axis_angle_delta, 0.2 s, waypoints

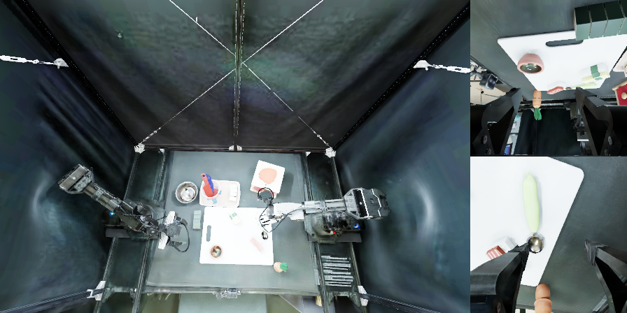R -6 -175 102, 0 -1 -100, 31 -95 1, 62. L -82 216 145, -12 -70 -70, 99 -17 0, 62. Camera -169 8 1127, 44 -1 -90, 2 -100 2

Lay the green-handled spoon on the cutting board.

right position: 0.0 -3.3 2.7; rotation: -0.28 -0.11 -0.95 0.3; gripper: 6.2
left position: 0.0 0.0 0.1; rotation: 0.39 -0.45 -0.81 0.5; gripper: 6.2
